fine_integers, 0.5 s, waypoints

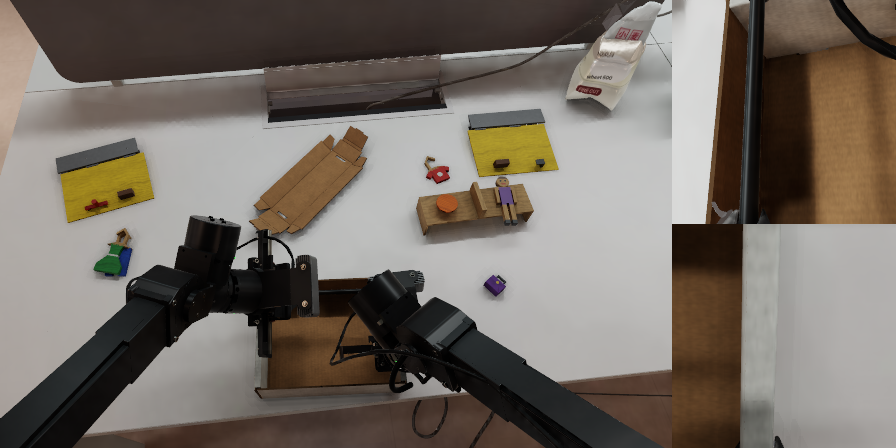R 346 -97 44, 27 -3 -96, -3 -100 2, 8. L 426 34 86, 19 -72 -66, -95 4 -31, 6. Camera 155 7 756, 50 -3 -87, -8 -100 0
34585,-9689,4440,30861,-477,4204,850,42551,3419,8581,16581,-19832,10515,616

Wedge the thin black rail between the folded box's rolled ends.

34624,-9804,4139,30806,-644,4263,0,42584,1260,6100,16057,-18418,11654,0
